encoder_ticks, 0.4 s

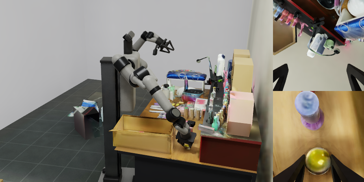R joints 42 133 11 -86 64 -25 -53, 430 -476 21, 14 39 -91, 93 -36 -1, 39. L joints 43 70 127 -142 28 -36 -89, 322 253 409, 79 2 -61, -33 85 -41, 89. Torso joints 640. Base. Camera 303 -1975 890, -10 93 -34, 99 11 0
2526,3559,2178,1066,2771,1768,1442,39,2533,2847,3493,434,2372,1641,1033,89,640,0,0,2048

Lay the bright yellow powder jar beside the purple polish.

2526,3557,2179,1066,2769,1768,1446,50,2533,2847,3493,434,2372,1641,1033,89,640,0,0,2048
